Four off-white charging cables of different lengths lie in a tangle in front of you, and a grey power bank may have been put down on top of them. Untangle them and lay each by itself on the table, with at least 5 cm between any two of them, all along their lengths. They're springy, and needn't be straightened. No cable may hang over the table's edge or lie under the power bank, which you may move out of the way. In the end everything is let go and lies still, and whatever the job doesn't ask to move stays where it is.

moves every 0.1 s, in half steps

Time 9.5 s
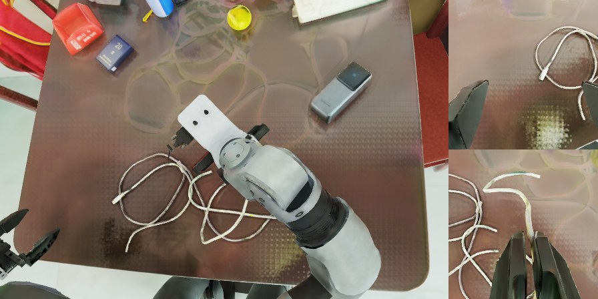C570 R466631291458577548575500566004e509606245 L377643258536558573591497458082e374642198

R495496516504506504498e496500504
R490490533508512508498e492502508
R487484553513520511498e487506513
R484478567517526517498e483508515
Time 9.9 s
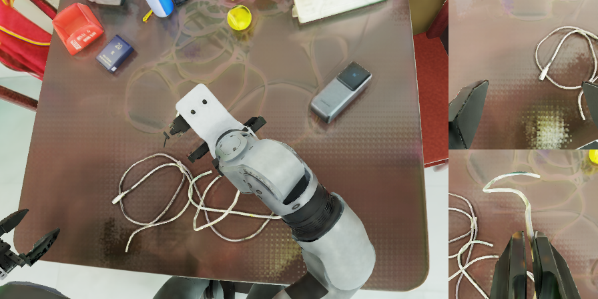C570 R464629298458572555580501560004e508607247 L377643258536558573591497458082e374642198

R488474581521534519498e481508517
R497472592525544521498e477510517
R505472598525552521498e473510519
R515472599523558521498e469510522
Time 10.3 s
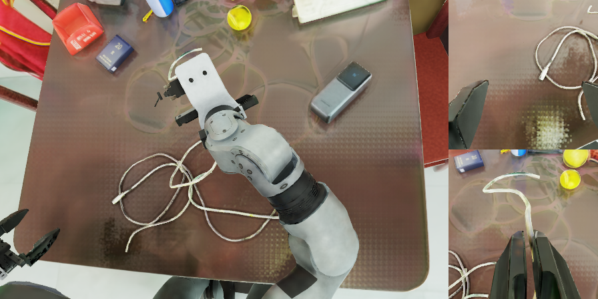C570 R462626311464560571590505542004e505609249 L377643258536558573591497458082e374642198

R529478595521564519498e467510522
R541482586519568517498e465510520
R552488575517572515498e465510518
R557494561513574515498e463508518
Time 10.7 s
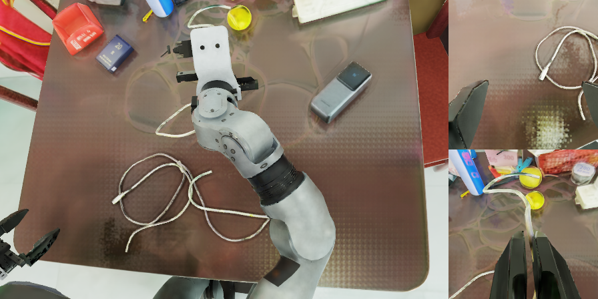C570 R469624327493549587599514500004e498612253 L377643258536558573591497458082e374642198

R563500545511574513498e463508516
R562506529507572512498e463506514
R559510515505570510498e465506512
R554512503502566508498e465504512
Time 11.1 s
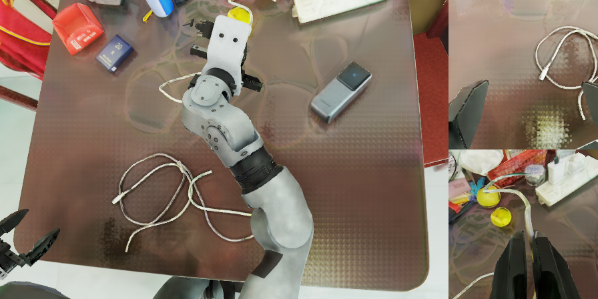C570 R479627332526548584589523460004e492613256 L377643258536558573591497458082e374642198

R548512493502558506498e468504508
R539510488502550502498e474502507
R529504486502542502498e478500505
R519502487502532500498e482500505
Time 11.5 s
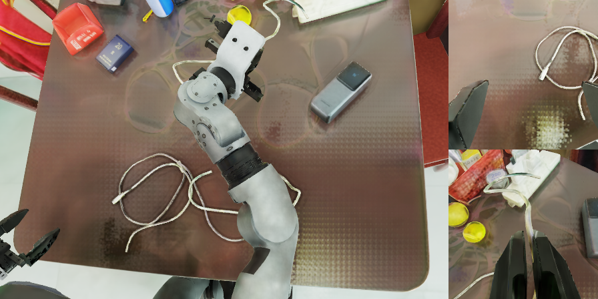C570 R485630330545551573574525437004e487614257 L377643258536558573591497458082e374642198

R512498491504520498498e490500503
R506492496504508496498e496498500
R500490500504502496498
R496488500
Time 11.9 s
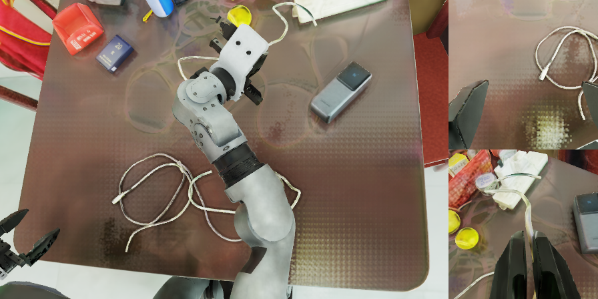C570 R487631329551551569567526431004e486615257 L377643258536558573591497458082e374642198

R496488502
R496488502
R496490502
R496494500
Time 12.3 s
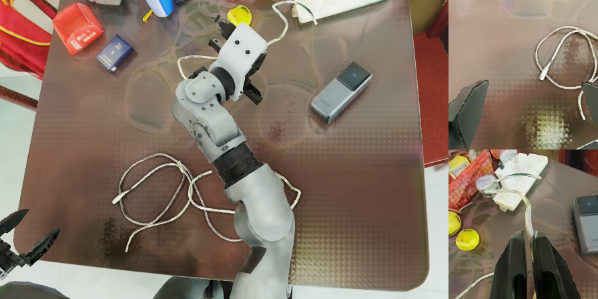C570 R486630329552550569568526431004e486614257 L377643258536558573591497458082e374642198

R496496500
hold
hold
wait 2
R500512498
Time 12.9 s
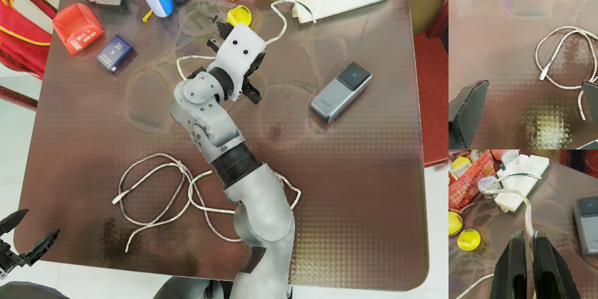C570 R486630329552549570568526431004e486615257 L377643258536558573591497458082e374642198

R500524498498500500498
R500534496498498502498
R500538496
R500534498
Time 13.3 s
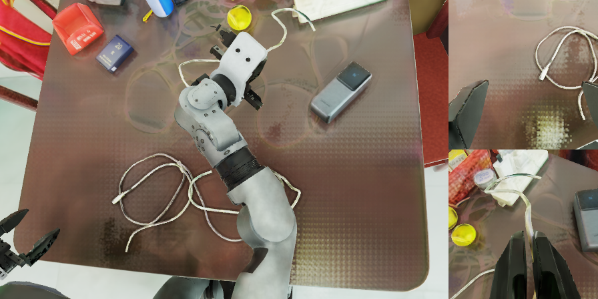C570 R486635328551550570568526431004e487617256 L377643258536558573591497458082e374642198

R500530498498500502498
R500534498
R500538496498500504498
R504540496
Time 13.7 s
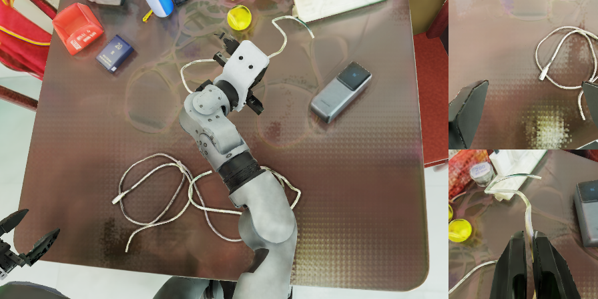C570 R486640328551551569568526431004e487620256 L377643258536558573591497458082e374642198

R502538496498500504498
R498536496
R498530496
R500532496498498502498
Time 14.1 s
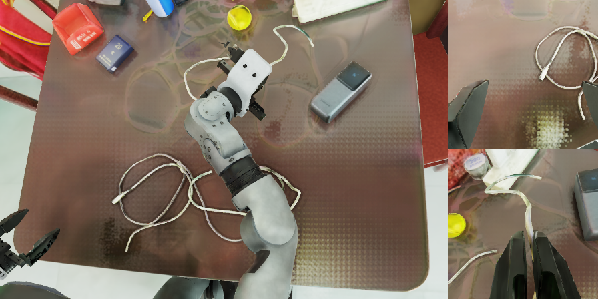C570 R486645327550553569567527431004e487623255 L377643258536558573591497458082e374642198

R500534498
R500538496498498504498
R500538496
R504540496
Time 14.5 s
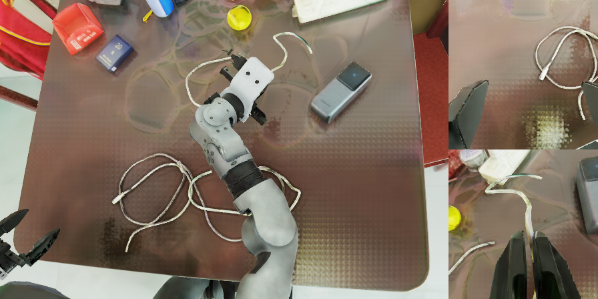C570 R486651326548554569568528432004e487626254 L377643258536558573591497458082e374642198

R502538496498500502498
R504540494
R504530496496500502498
R502530496
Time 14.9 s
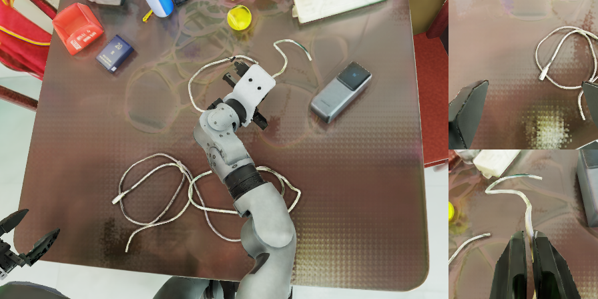C570 R486656326547555569567528431004e486628253 L377643258536558573591497458082e374642198

R502534496
R500540494496500504498
R504542494
R504542494
